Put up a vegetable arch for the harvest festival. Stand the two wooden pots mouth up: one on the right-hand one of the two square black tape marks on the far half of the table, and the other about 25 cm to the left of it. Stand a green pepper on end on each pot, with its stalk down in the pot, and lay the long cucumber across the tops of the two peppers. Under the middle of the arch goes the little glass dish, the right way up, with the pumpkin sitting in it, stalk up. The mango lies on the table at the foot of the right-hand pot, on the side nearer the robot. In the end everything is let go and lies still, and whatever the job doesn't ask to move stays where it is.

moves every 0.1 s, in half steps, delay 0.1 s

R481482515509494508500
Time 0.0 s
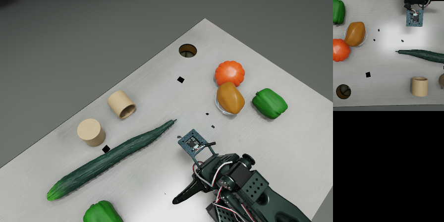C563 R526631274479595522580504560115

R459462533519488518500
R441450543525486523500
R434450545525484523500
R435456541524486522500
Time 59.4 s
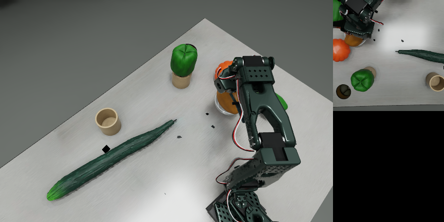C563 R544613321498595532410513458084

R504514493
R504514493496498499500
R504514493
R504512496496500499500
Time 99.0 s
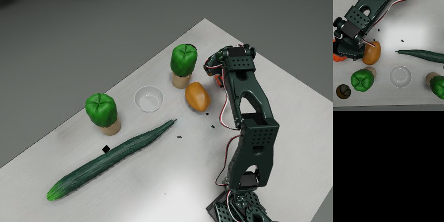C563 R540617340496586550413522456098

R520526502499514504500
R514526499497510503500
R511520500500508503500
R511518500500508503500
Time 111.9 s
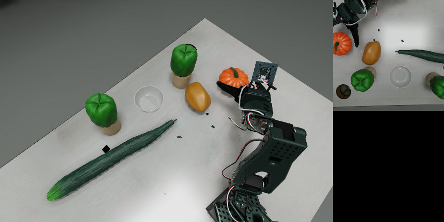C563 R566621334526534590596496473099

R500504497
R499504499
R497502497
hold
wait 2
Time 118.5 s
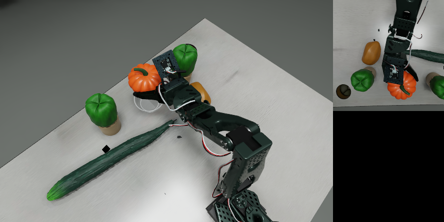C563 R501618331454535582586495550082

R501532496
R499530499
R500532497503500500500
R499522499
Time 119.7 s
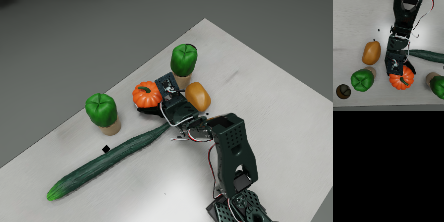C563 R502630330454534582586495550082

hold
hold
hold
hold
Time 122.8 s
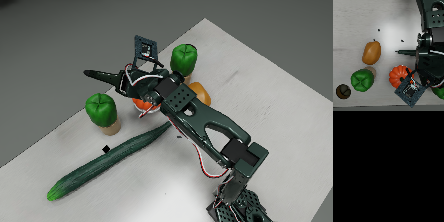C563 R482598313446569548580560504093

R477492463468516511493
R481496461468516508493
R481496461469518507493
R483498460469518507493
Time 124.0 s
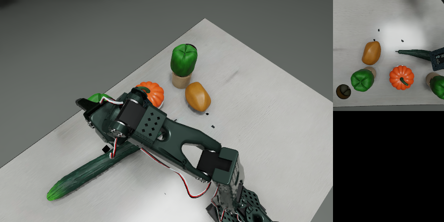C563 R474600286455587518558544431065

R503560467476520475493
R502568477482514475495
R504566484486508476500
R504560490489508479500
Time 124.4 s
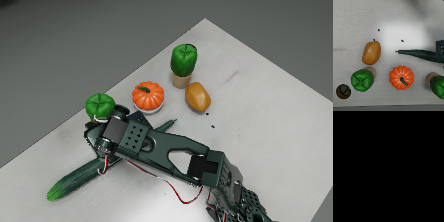C563 R475613281472596508556523420058

R501532496494504489500
R501528499497502492500
R501528499497502492500
R503528497497502492500
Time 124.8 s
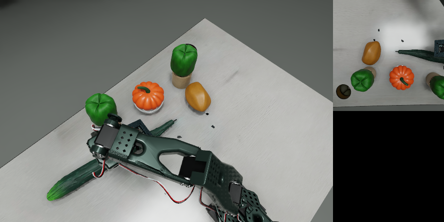C563 R475620280480598506556516419058

R501524499498502493500
R500518500497502494500
R501518499
R499514499500502497500
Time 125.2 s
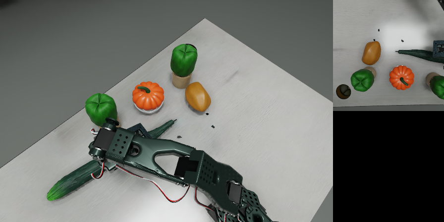C563 R475624280485599504556512418058

R501516499497502494500
R501514499
R501508499
hold
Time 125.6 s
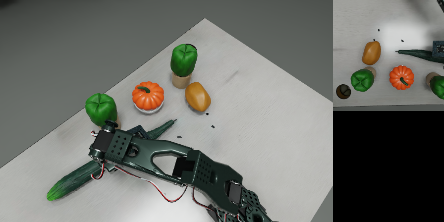C563 R476626279487599503556510418058

hold
hold
hold
R497522506498502496500
R496542510498504493500
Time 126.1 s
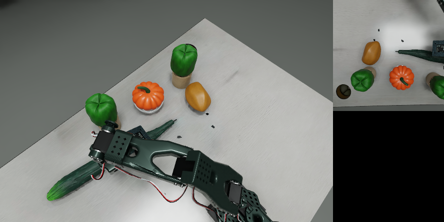C563 R475628279488599503556510418058

R498546509498504493500
R496538507
R496528507
R499520507
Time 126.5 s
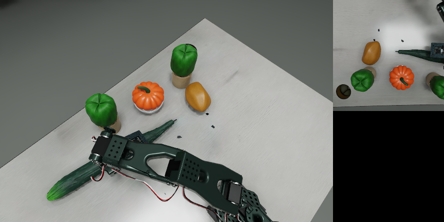C563 R475636280491600502556507417058

R500510506500502500495
R500504506500502500495
R500500506501502501493
R499500504500502500493
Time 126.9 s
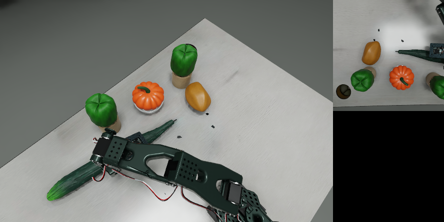C563 R474638280491600502556507417052

R502500504500500500493
R502498504500502500493
R503502503500502497493
R499498501500500500493
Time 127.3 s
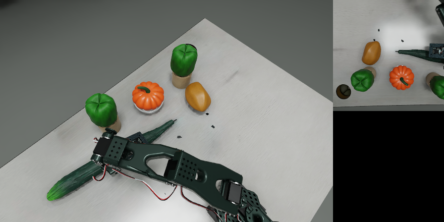C563 R474638280490600503555507417043

R501498501500500500493
R503502500500500500493
R500502500500500500493
R500500500500500500493
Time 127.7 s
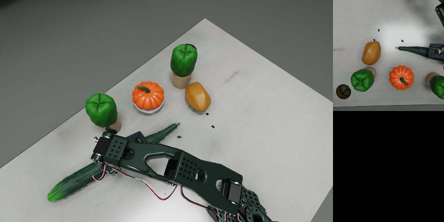C563 R475638281492600502555506417035

R500498500500500500493
R497496500501500501495
R497500500500500500495
R500482500500500503507
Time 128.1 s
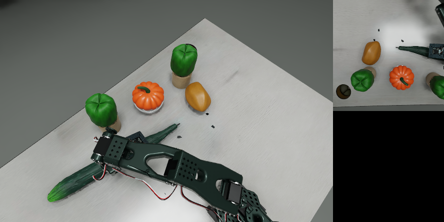C563 R474638281491600502555507417034

R500460500502500504500
R500446500503500508500
R501442499503500511500
R501464499502500507500
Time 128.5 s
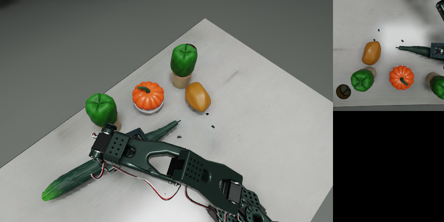C563 R475629281486599504554511417034

R501492499
hold
hold
hold
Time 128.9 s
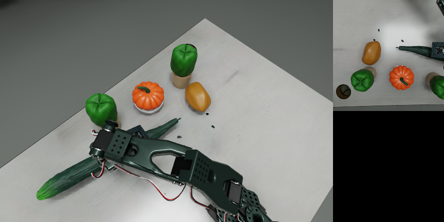C563 R475628281486599504554511417034

hold
hold
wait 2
R492464503505494513500
R483428506512488525500
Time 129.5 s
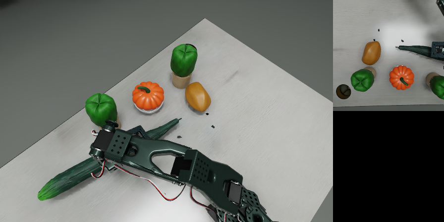C563 R475626281485599504555512417034

R485402511515484533500
R493398510518484533500
R502404521520486532500
R505410530524488530500
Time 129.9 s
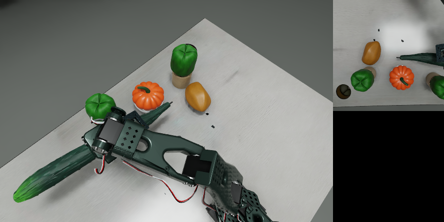C563 R473606283462591513559535427034

R508444551525492520500
R507474566523496513500
R507488569522502509500
R513492566520502505500
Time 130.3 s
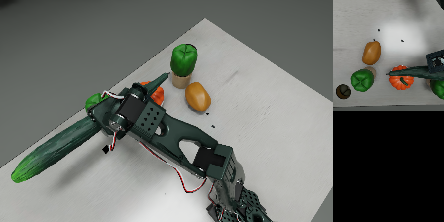C563 R474599295452584525557551436034

R521494569519504504500
R524496571519506504500
R516498545513504501500
R521492539510508504500
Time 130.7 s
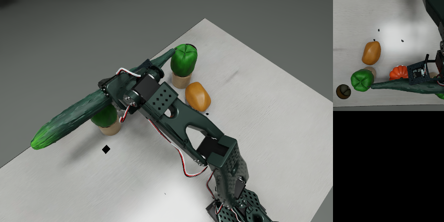C563 R479598308451579536554560441034

R529486546513512507500
R533480547513514507500
R524482536512510505500
R512488522509506505500
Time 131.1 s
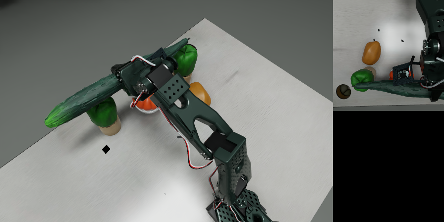C563 R484596316452576545548565441034

R509502514504504501500
R509512511500504497500
R509514511
R507512510500502497500
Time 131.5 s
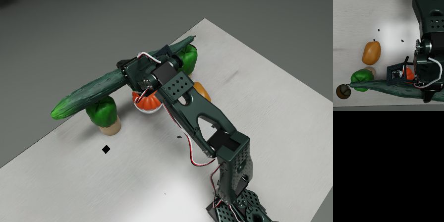C563 R486597318453575547546566440034

R506512508499502499500
R506510508499502499500
R506512508499502499500
R506514508499502499500
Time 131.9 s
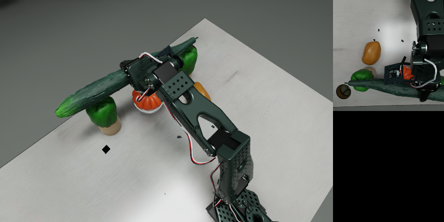C563 R487599319456577547546564439034

R503508506
hold
hold
hold
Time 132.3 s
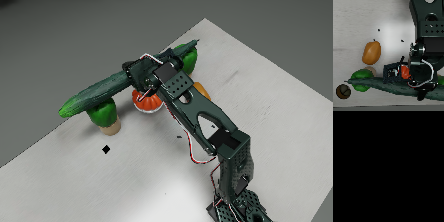C563 R487601320457577546546563438034

hold
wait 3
R500506500
R501512501
R501508501
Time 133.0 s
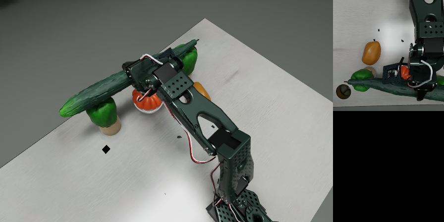C563 R487603320457578546546563438034

R501502501503500500500
R500508500
R500508500
R501506499
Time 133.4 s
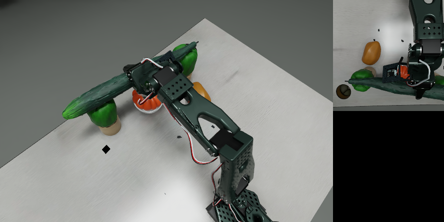C563 R487604320457577547546564439034

R501510499
R501510499
R501508499
R501506499
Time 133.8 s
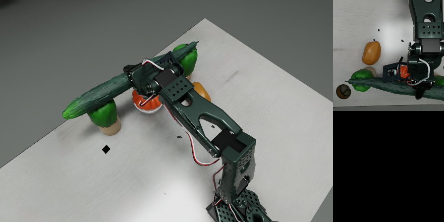C563 R487604320455575548545566440034

R501506499
R501506499
R501506499
hold
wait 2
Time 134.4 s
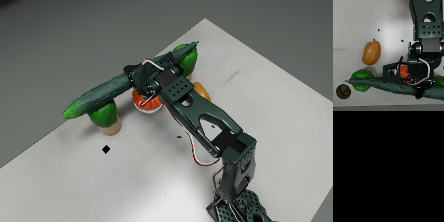C563 R487604320455575548545565440034

R500500500500500500514
R500500500500500500508
hold
hold
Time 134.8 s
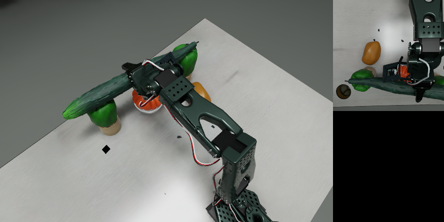C563 R487604320456576548546565439043

hold
hold
hold
R501500499
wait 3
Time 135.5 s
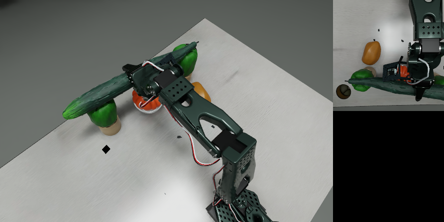C563 R488605320456577547546564439043

hold
R500500500500500500517
R500500500500500500517
R500500500500500500511
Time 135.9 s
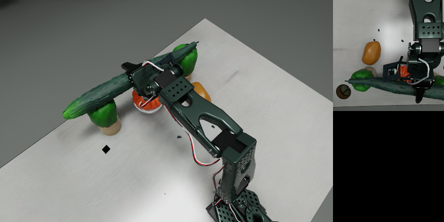C563 R487605320456576547546564439057

hold
hold
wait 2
R501502496
R502506491
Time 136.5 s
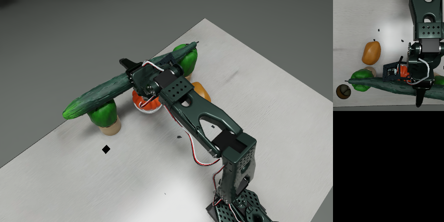C563 R488606320457577547547564439059

R511488483
R519470474499498499500
R527454465
R534448458
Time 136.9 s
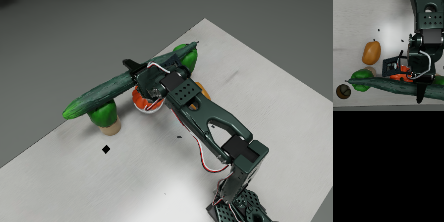C563 R492600315456577547546564439059

R532450459
R531456463
R518478478
R504494493
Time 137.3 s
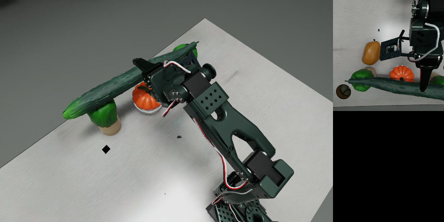C563 R498591309456576548546565439059

hold
hold
hold
hold
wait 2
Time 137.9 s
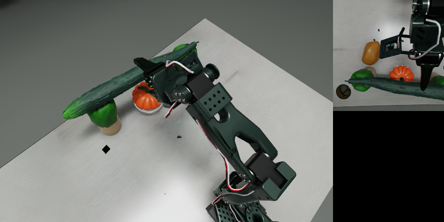C563 R498592309456576548546565439059

hold
hold
hold
hold
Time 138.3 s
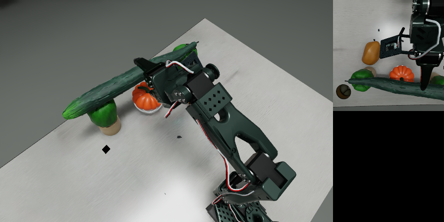C563 R498592309456576547546564439059

hold
hold
hold
hold
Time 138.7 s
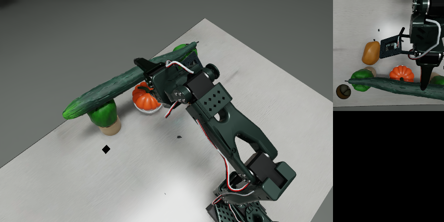C563 R498592309456576547546564439059

done
